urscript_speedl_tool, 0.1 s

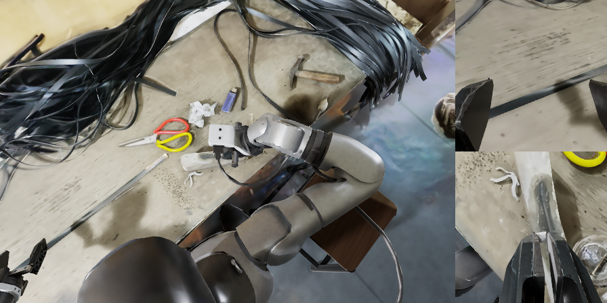R -11 633 177, -55 83 -6, 4 10 99, 7. L -439 595 -46, -19 62 76, 95 -9 31, 80. Camera 711, 0 96 28, 100 0 0

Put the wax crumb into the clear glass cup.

speedl(in_tool([-0.056, 0.124, -0.035, 0.48, -0.05, -0.45]), a=5) # right
rq_move(255) # right
speedl(in_tool([0.000, 0.000, 0.000, 0.00, 0.00, 0.00]), a=5) # left
rq_move(0) # left
